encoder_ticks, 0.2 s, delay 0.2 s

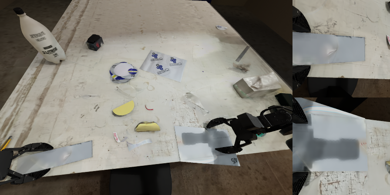R joints 42 -56 -24 -118 1 5 78, 220 -335 9, -8 51 -86, 100 0 -9, 94. L joints 60 41 41 -121 -4 -3 -72, 174 380 14, 12 -49 -86, -98 -19 -3, 68. Camera 161 15 520, 50 -8 -86, -6 -100 6
2531,1416,1778,706,2058,2108,2937,94,2727,2512,2513,667,2004,2010,1224,68

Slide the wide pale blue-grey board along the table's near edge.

2544,1422,1771,700,2062,2107,2938,92,2760,2483,2527,660,1997,1999,1222,57
